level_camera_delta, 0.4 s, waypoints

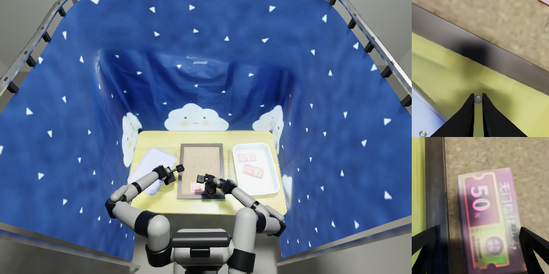R -32 1303 495, -62 79 5, 9 1 100, 85. L -230 1305 548, 19 98 9, 44 -1 -90, 8. Camera 1343, -1 83 56, 100 1 0

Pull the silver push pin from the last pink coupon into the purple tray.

R492495516500494484502 L455499507501498500495
